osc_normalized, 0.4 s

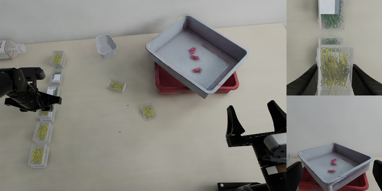R 189 -295 259, 100 3 3, 3 -100 0, 100. L 349 293 72, 15 -1 -99, -8 -100 -1, 42. Camera -3 -4 721, 49 -6 -87, -11 -99 1

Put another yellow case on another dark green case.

[0.000, 0.000, 0.000, 0.000, 0.000, 0.000, -1.00, 0.004, 0.012, -0.083, 0.000, 0.000, 0.000, 1.00]
